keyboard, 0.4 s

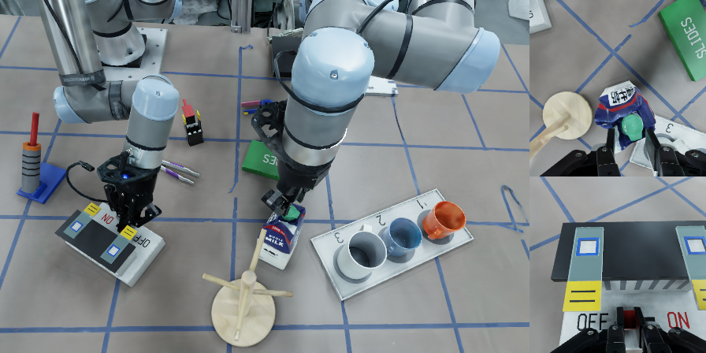R -243 717 280, -29 82 -49, -86 0 50, 15. L 88 535 265, 0 100 -1, 71 0 70, 35. Camera 772, 7 86 51, 100 -8 0

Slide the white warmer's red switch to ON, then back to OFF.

R> a6 w3 x15
